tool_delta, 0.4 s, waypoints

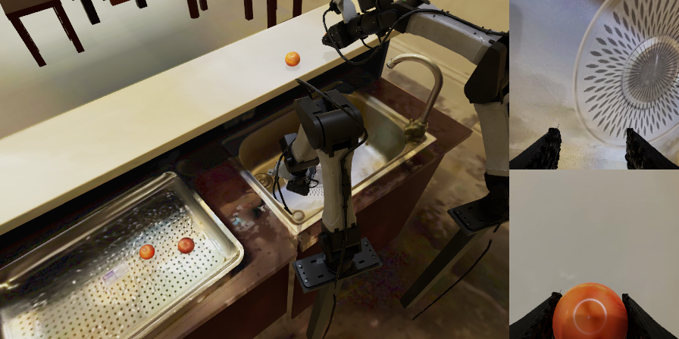R 195 529 936, -54 58 61, 75 0 67, 40. L 110 890 659, 15 92 35, 40 -38 83, 43. Camera 814, -5 77 63, 100 6 0

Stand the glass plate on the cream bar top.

R495500501500498500497 L502500517498501500499
